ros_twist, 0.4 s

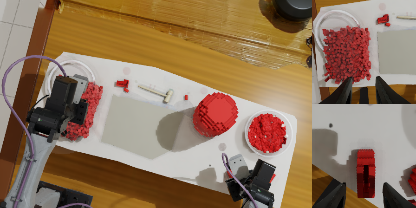R 228 -284 69, 16 13 -98, 62 -79 -1, 43. L 307 268 257, 36 -1 -93, -2 -100 0, 27. Camera 178 -11 1479, 16 4 -99, 28 -96 0

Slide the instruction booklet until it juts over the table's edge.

right_twist: {linear: {x: 0.015, y: -0.010, z: 0.113}, angular: {x: 0.02, y: -0.10, z: -0.23}}
right_gripper: {position: 0.044}
left_twist: {linear: {x: 0.048, y: -0.066, z: -0.085}, angular: {x: 0.01, y: 0.17, z: 0.01}}
left_gripper: {position: 0.026}
